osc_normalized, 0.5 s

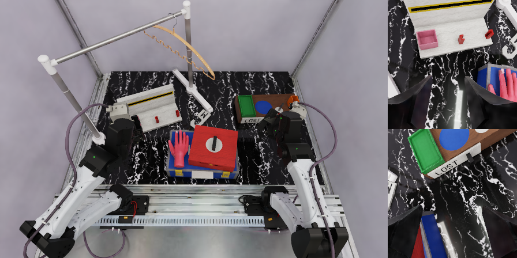R 275 -308 196, 81 -16 -56, -36 -89 -27, 86. L 241 246 239, 89 5 -44, 11 -99 11, 45. Camera -171 12 947, 50 0 -86, 0 -100 0

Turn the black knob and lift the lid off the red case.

[0.000, 0.000, 0.000, 0.000, 0.000, 0.000, -1.00, -0.038, -0.386, -0.013, 0.025, 0.186, -0.155, -0.03]
